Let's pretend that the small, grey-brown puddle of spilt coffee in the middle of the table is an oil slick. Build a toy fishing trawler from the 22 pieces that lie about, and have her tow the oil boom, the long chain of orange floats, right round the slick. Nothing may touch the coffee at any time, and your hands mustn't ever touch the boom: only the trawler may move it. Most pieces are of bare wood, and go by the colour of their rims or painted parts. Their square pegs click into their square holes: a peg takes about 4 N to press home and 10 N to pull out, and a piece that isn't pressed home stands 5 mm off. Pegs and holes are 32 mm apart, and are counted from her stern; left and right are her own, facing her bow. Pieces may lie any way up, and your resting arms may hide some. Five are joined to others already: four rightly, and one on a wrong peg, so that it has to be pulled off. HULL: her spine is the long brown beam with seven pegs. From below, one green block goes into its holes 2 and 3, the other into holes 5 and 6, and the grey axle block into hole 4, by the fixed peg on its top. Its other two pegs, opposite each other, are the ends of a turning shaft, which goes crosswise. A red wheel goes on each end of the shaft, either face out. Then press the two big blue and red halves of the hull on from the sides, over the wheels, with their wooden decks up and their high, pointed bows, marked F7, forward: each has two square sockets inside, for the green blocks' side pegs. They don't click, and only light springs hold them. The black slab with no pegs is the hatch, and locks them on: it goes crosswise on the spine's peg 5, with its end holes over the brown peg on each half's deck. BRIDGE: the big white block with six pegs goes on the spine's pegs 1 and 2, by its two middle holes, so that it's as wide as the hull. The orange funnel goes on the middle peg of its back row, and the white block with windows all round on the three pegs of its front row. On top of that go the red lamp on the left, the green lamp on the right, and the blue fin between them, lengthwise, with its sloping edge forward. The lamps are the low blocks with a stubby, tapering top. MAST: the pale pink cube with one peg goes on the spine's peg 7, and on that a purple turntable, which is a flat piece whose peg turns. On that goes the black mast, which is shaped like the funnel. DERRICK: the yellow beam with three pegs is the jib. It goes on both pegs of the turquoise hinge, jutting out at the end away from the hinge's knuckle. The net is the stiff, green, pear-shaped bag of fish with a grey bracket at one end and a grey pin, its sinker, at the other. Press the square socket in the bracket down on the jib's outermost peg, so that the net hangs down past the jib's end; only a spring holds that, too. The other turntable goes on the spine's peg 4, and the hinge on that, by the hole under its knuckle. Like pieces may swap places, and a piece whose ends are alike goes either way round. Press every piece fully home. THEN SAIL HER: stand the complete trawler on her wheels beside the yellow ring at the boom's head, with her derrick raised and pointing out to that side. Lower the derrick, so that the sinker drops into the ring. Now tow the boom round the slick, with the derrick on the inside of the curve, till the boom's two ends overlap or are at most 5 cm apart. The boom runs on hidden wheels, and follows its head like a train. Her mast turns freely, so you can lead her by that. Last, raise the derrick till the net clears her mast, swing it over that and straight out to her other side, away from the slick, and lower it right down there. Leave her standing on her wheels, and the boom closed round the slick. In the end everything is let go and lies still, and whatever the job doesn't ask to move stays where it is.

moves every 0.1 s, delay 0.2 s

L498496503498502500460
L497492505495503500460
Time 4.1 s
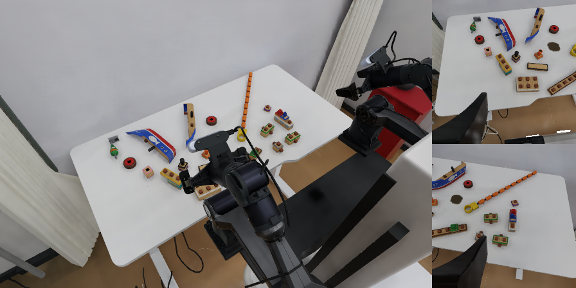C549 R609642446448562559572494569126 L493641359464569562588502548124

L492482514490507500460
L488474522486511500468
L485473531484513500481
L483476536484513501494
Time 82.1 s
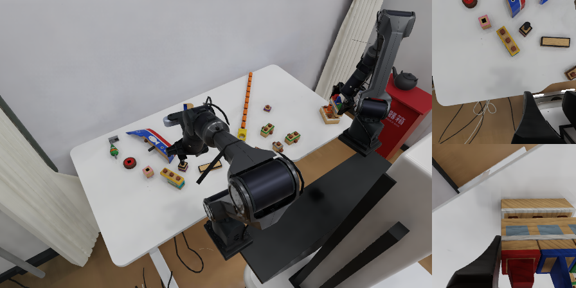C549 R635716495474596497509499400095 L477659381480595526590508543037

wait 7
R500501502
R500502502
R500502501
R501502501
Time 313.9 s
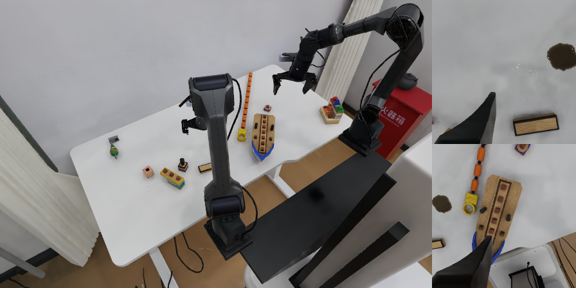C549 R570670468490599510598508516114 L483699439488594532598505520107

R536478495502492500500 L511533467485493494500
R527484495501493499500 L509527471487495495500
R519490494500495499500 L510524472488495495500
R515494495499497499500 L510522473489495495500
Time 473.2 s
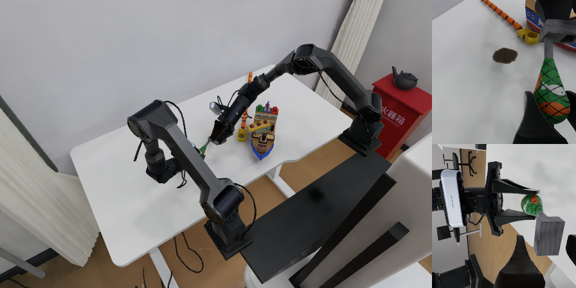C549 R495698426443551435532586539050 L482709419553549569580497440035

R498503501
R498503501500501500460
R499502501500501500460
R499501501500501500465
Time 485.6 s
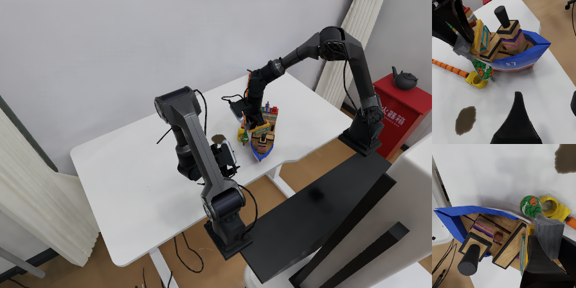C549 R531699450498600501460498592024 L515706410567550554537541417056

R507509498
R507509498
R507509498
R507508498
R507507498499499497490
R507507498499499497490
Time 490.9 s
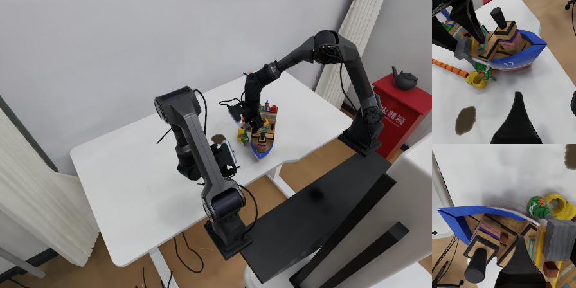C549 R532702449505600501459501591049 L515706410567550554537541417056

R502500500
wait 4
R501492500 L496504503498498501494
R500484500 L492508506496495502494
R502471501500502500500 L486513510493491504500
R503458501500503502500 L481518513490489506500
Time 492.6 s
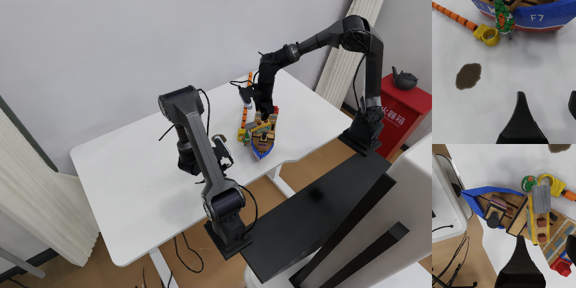C549 R541681449501600502472499596049 L504716418548566557556527422051

R514449503504512517500 L476509511491484504500
R512453503504512517500 L477507511492485503500
R514455503504512518500 L477505511492484503500
R517456502504513519500 L477504511492483503500
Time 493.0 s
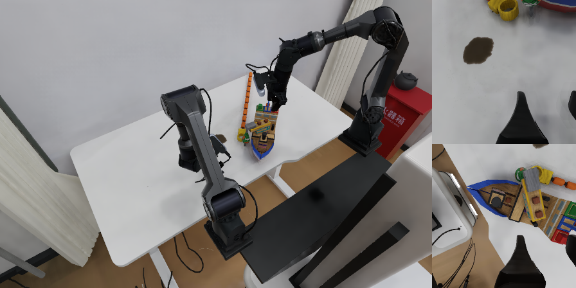C549 R550669449491600504486495599049 L498720421537574557568521429051

R515460503504511518500 L479503510493485502500
R518462502503512519500 L478503509493484502500
R522463502503513520500 L477502509493482501500
R517468502503511518500 L481501508494485501500
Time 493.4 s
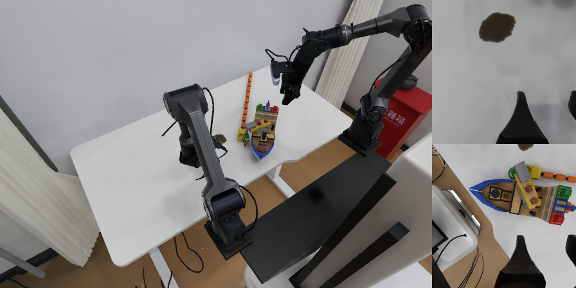C549 R558661448481598507500493600049 L492722423527579556578517439051

R518470500503512519500 L481500508494483501500
R522472499503513521500 L480500508494481500500
R516475501503510518500 L484498507495485500500
R517478501503510518500 L484498507495484499500
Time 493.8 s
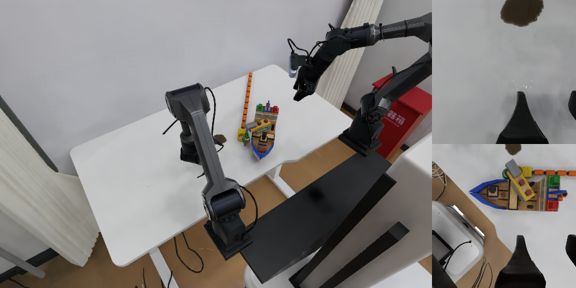C549 R569655446468594511516494599049 L486724426515583553588512455051

R520480501503511520500 L483498507494481499500
R517482501502511519500 L482497507494478498500
R511483502503509517500 L482497506494476497500
R501482503503505513500 L484496505494476496500
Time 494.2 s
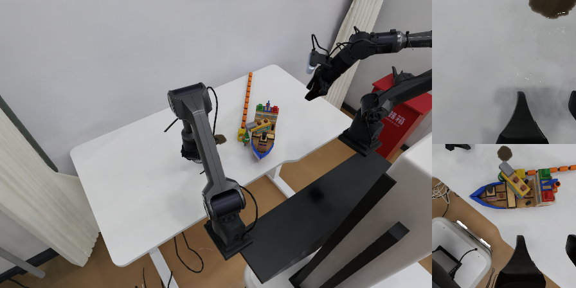C549 R578653445458589515529497596049 L482725427507587550596508473051

R496482504504502511500 L486495505494476496500
R492482505504500509500 L489495505494476495500
R492482504504499508500 L492494505495475494500
R492482505504499508500 L494494504495475494500
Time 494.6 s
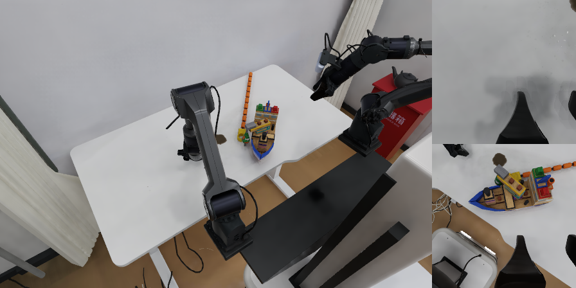C549 R582653444453586518536500593049 L478726429499590545600504495051

R492482504504499508500 L496493504495476493500
R492484504504499507500 L498492504496476492500
R494488502503499505500 L500492504496476492500
R496493501502499502500 L503492504496476492500
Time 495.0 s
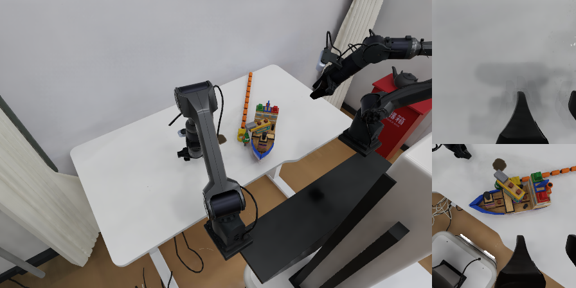C549 R581651445450585519536500593049 L476726430493592538597498523051

R499497501 L505492504496477491500
L508491504496477490500
L510490505497477489500
L513489505497478489500
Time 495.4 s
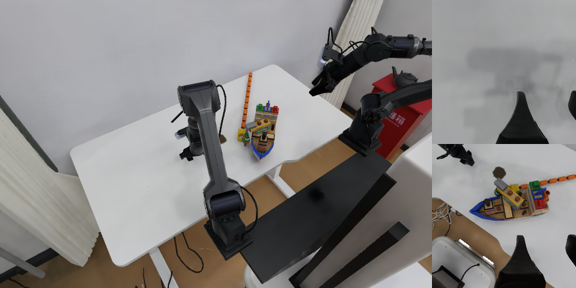C549 R580648446447582521535499594049 L477725431492595530585491551051

L514489506497478488500
L517488506496478488500
L519488507496478487500
L521487507496478486500
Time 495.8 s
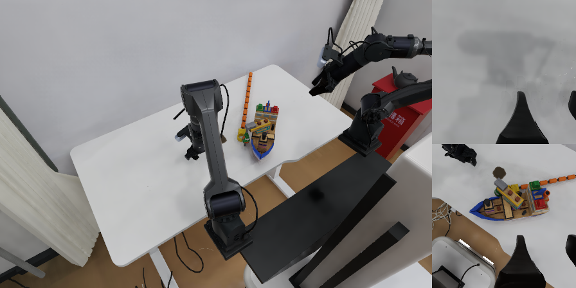C549 R580648446447582521535499594049 L481724432496597525568484572051

L522486508497479486500
L525485508497480485500
L526483509497480485500
L528482510496481484500
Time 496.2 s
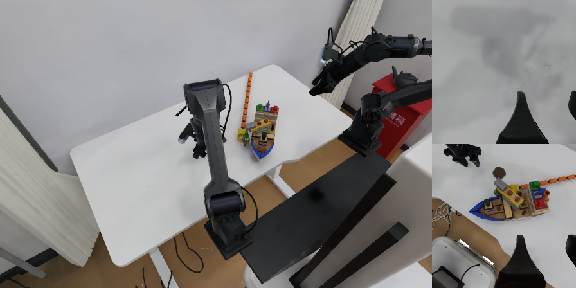C549 R580648446447582521535499594049 L487721434504598521545480587051

L530481511496481483500
L532479511496481483500
L534478511496482483500
L535476512496483482500
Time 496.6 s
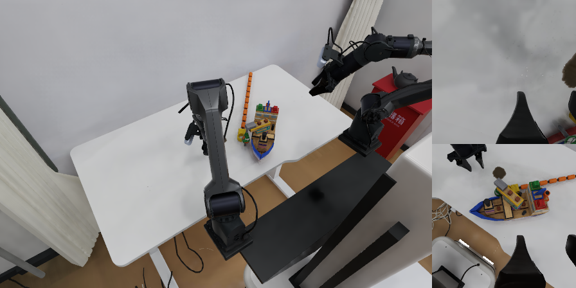C549 R580648446447582521535499594049 L495718437515597519521478595051

L536475513496483481500
L537472513496484480500
L538470514496484480500
L539468513495485479500
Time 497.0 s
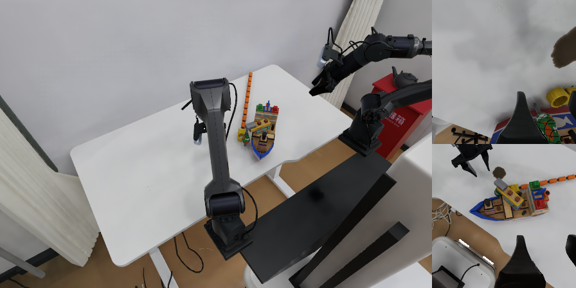C549 R580648446447582521535499594049 L504714441526595519499481598051

L536468513496487480500
L528473509497491485500
L524475508498494487500
L521477507498495489500
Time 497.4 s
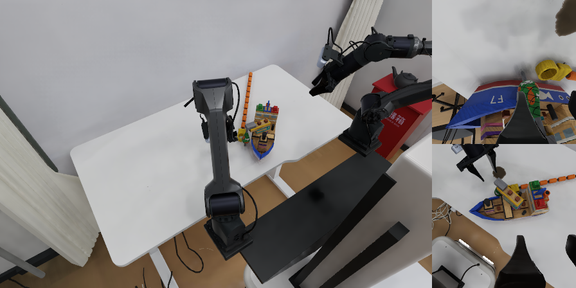C549 R580648446447582521535499594049 L516707445543588521475489596051

L519477507498496489500
L517479506499497491500
L515480504500498492500
L513482504500499493500
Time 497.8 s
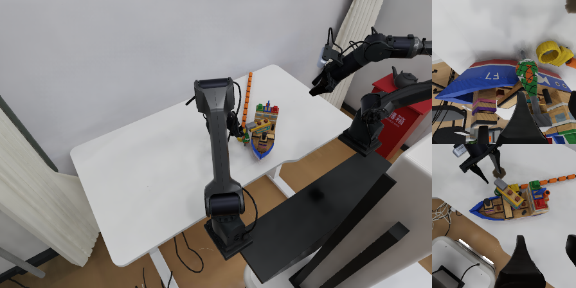C549 R580648446447582521535499594049 L521703447550584521467495594051

L512482503500499493500
L511483503500499493500
L512483503500499494500
L511483503500499494500
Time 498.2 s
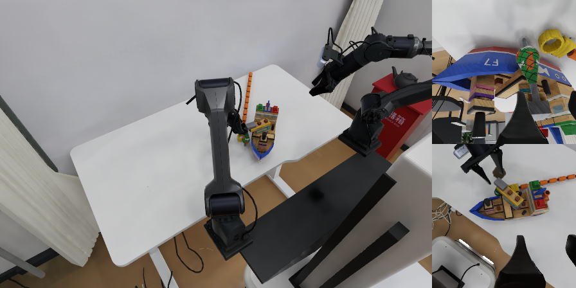C549 R580648446447582521535499594049 L524700448554581522464499593051

L509485502501500495500
L506486502501501497500
L505488501501502498500
L505488501501502498500
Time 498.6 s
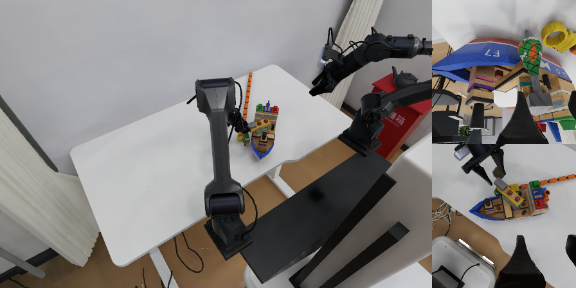C549 R580648446447582521535499594049 L525699449556580523461501592051

L504489500501503498500
L504489500501503498500
L503491500501502499500
L501495500
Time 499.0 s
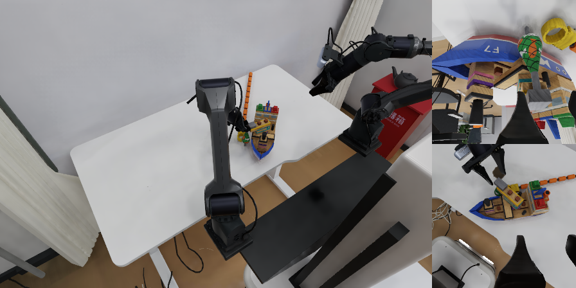C549 R580648446447582521535499594049 L526698449556579523461501592051

L500498500
hold
hold
hold
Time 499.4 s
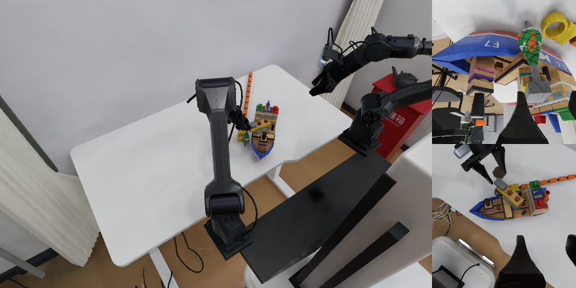C549 R580648446447582521535499594049 L527696449558579522463501593051

hold
L505505501500498500500
L510510502500496499500
L512515504500495500500
L511519503500495500500
L509523501499496500500
L507522499498496501500
L505520498498497501500
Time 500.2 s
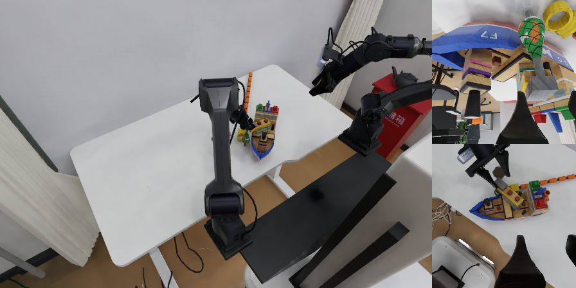C549 R580648446447582521535499594049 L531697451558577526460500591051

L504518498498497501500
L503517499
L503517499
L503517499
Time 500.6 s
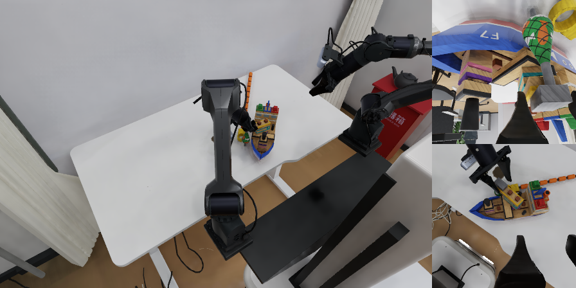C549 R580648446447582521535499594049 L533701452557577527458500591051

L501513500
L499510501
L498509501
L498508501
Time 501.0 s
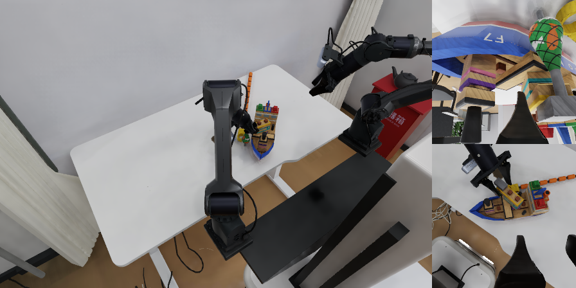C549 R580648446447582521535499594049 L535703451557578526458501591051

L498508501500499501460
L498508501500499501460
L498507500500499501465
L498506500500499501470
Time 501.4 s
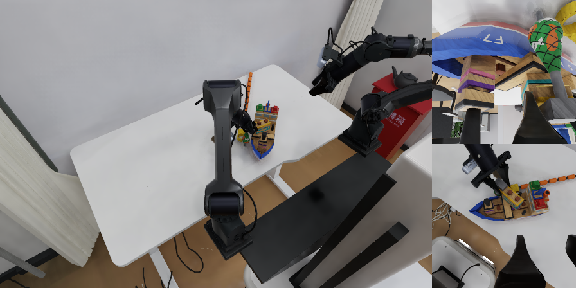C549 R580648446447582521535499594049 L535703452557578526457501590033

L498505499499499501470
L499505499499500501470
L499505498
L499504497
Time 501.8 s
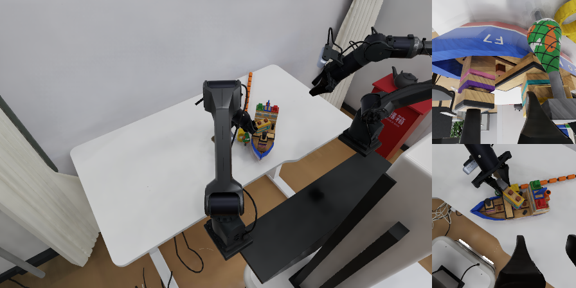C549 R580648446447582521535499594049 L535704452557577527457500590031

L499504497
L499504497
L499503497
L499503497
L499503498
L499503498
L499503498
L499502498
L499502498
L499502498
L499502498
L499502498
L500502498
L500502499
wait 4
L499501498498500503490
L499500498497501505490
L500498498494502510490
